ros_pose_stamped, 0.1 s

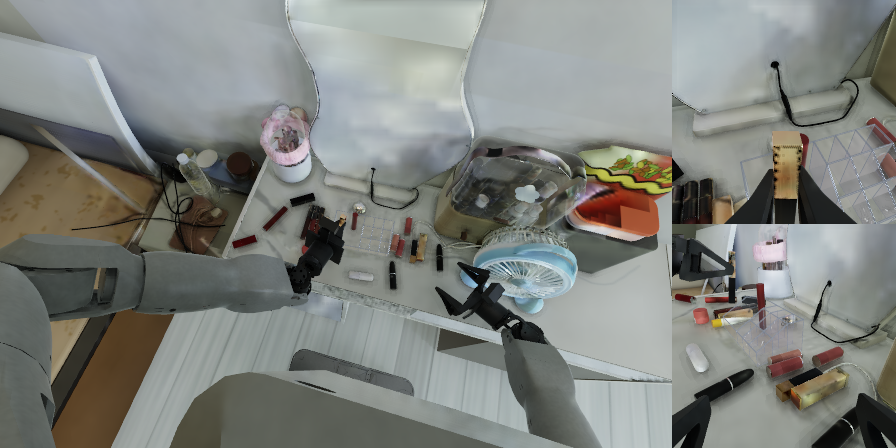R 430 -157 94, 49 87 -6, 87 -49 1, 89. L 483 151 128, 92 -25 -29, -26 -96 0, 14. Base. Head 15 66. Camera 142 72 931, 39 10 -92, 26 -96 0
right_pose: {position: {x: 0.4297, y: -0.1573, z: 0.0945}, orientation: {x: -0.627, y: -0.368, z: -0.594, w: 0.344}}
right_gripper: {position: 0.0887}
left_pose: {position: {x: 0.4831, y: 0.1511, z: 0.1284}, orientation: {x: 0.796, y: -0.108, z: 0.590, w: 0.078}}
left_gripper: {position: 0.0144}
base: {forward: 0.0000, left: 0.0000, turn_left: 0.000}
head: {pan: 0.266, tilt: 1.153}

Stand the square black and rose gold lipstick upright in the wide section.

right_pose: {position: {x: 0.4285, y: -0.1566, z: 0.0962}, orientation: {x: -0.628, y: -0.368, z: -0.593, w: 0.344}}
right_gripper: {position: 0.0891}
left_pose: {position: {x: 0.4866, y: 0.1357, z: 0.1302}, orientation: {x: 0.761, y: -0.110, z: 0.633, w: 0.089}}
left_gripper: {position: 0.0087}
base: {forward: -0.0002, left: 0.0002, turn_left: 0.000}
